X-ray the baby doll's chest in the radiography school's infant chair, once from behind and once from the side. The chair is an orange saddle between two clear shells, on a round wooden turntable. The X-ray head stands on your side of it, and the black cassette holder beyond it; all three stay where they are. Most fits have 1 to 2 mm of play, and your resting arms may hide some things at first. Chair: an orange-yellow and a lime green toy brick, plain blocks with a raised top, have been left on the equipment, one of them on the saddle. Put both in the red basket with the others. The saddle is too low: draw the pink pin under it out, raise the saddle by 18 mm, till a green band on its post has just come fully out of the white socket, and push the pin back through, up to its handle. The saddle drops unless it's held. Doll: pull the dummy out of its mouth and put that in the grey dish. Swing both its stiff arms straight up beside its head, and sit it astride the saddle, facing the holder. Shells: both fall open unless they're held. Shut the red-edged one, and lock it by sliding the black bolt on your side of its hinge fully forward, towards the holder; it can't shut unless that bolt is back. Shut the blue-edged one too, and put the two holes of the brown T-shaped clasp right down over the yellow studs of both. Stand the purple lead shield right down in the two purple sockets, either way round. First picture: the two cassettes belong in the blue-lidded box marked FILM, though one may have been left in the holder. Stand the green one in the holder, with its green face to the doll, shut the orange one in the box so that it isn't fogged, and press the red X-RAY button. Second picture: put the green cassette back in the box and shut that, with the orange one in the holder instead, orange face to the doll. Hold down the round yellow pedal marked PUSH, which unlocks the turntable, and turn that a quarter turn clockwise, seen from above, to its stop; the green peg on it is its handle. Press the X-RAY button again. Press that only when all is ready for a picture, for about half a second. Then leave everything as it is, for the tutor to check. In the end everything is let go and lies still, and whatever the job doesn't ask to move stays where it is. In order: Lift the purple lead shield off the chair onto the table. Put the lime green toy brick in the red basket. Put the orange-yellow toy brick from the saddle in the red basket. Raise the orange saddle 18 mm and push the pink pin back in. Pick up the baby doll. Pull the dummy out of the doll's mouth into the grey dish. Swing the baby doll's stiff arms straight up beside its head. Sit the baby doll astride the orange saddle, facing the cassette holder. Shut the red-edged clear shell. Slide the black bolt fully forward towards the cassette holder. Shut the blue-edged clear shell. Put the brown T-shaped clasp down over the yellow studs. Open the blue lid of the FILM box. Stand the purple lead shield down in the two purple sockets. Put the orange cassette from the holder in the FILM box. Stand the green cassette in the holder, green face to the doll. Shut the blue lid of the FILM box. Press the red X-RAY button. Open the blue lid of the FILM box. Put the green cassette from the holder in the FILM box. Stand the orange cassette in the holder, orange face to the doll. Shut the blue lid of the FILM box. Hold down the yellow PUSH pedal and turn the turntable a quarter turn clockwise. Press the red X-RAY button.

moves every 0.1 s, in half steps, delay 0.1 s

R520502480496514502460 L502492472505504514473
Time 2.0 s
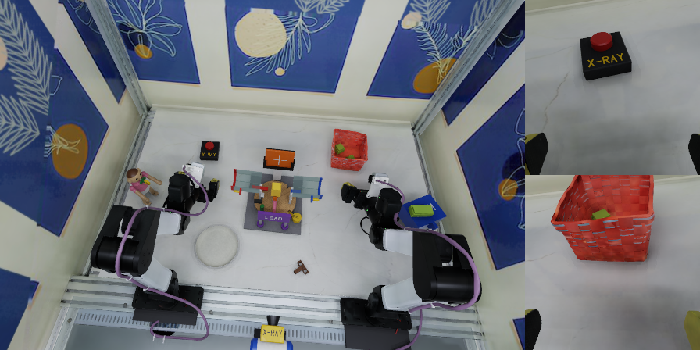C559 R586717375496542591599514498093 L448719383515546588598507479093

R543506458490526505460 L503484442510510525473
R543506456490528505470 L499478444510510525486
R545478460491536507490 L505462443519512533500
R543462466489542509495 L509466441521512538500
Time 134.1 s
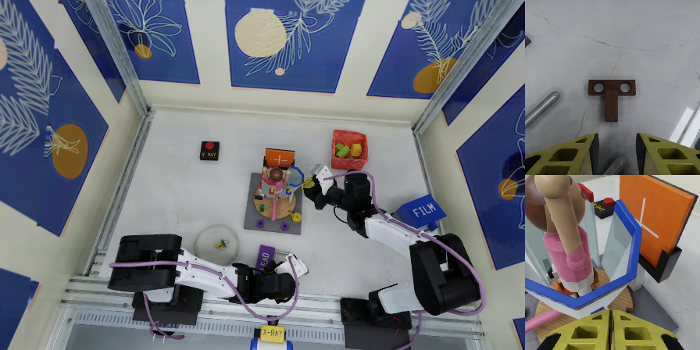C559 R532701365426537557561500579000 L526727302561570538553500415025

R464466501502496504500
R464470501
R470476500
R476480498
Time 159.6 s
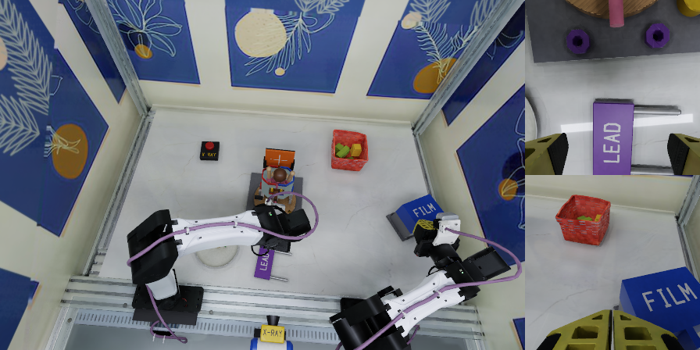C559 R613689331494535593600496508000 L508714324505596528599500484066

R590576476485532511500 L483540467476504504500
R574568478485530511500 L486534471480504504500
R571574480486530505500 L488536471480504504500
R571586482488532503500 L487538469478506504500
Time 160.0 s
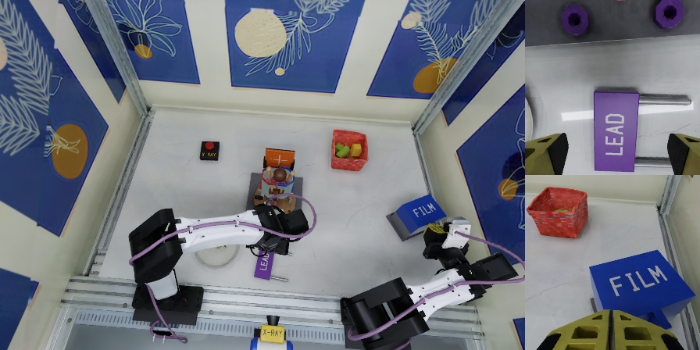C559 R623695330501536593600496501000 L506718322504598520599500484066

R563580481486530505500 L488534473482504503500
R561584481487532507500 L492532475484504503500
R555582481485532507500 L494526476486504501500
R549586482485530509500 L494526476486504501500
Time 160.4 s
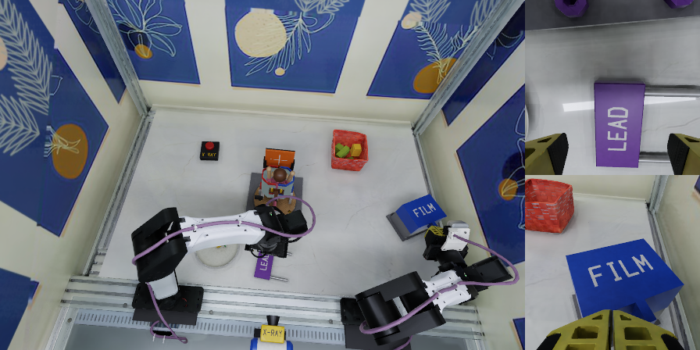C559 R628702331506534594600493496000 L506721319502599514599500483066

R545582480483530513500 L492524481488504501500
R540574479483528513500 L493520483490504501500
R534570477483528513500 L493518485492504501500
R530568477483526515500 L493516485492502501500
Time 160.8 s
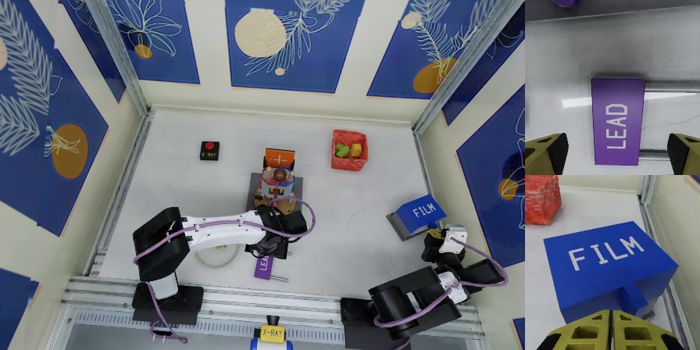C559 R631708331510534594599493492000 L506722318502599511598500482066

R526568478483526517500 L493516485492502501500
R524566478481524518500 L493516487492502501500
R522566476481524518500 L493514489494502502500
R520566476481524518500 L497508492
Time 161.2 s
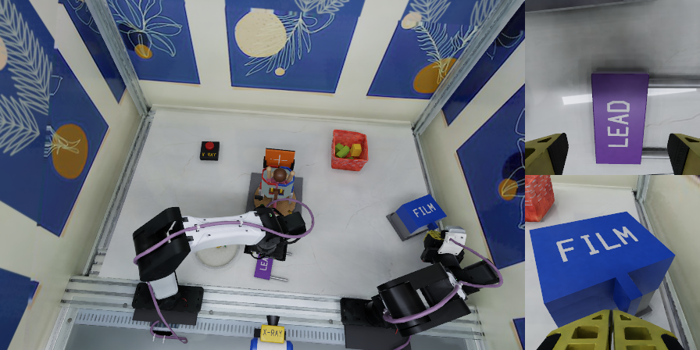C559 R633711332512534593599493489000 L505724317502600508598500482066

R516564477482522520500 L500504496
R516558477482522520500
R516554477481520518500
R514552477483520517500
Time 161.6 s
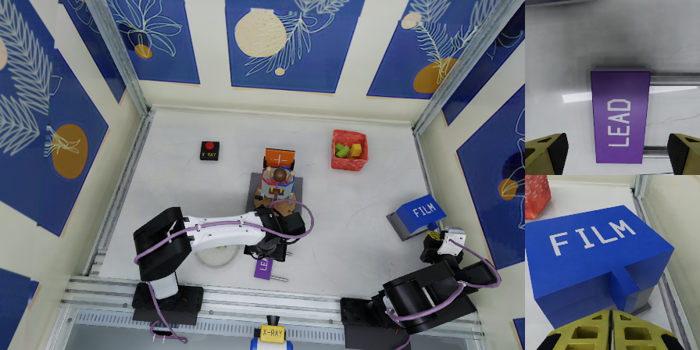C559 R633713332513534593599494488000 L505724317502600507598500482066

R514552477481520518500
R512552477481520518500
R510548477483520515500
R506540479487516515500
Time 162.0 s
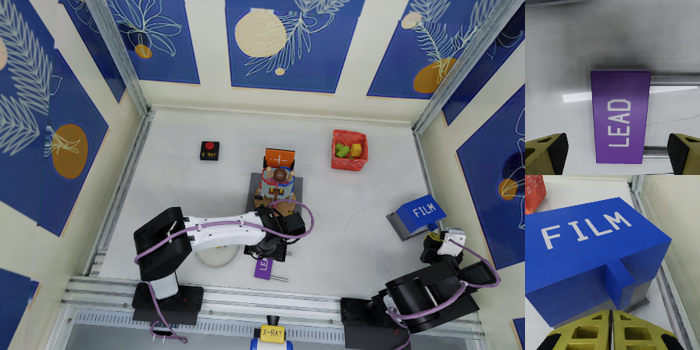C559 R634715331515537592599496486000 L505724316502600507598500482066

R505528486491512511500
R505514490495506506500
R503506494
R502502496
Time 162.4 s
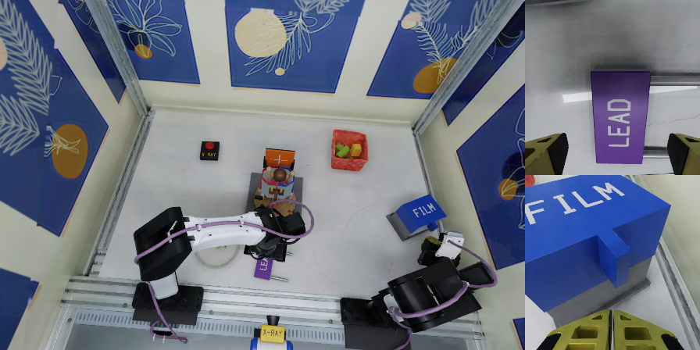C559 R635719329517542589598500481000 L505724316502600507598500482066

hold
R502496502
R500496502
R500496502
R502494502
R502494502
R500494502
R500494502
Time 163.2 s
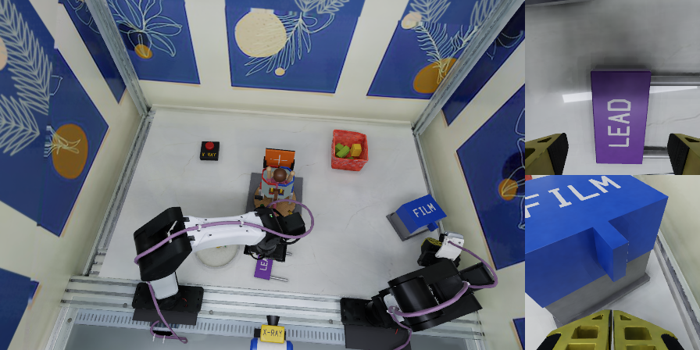C559 R635720329518543589598501480000 L505724316502600507598500482066

R500494502
R500494502
R500494502
R500496502
R500494502
R500496502
R513492517503500492500 L502518502
R525488532505502486500 L506536503500500498500
R522500542503502492500 L506544503
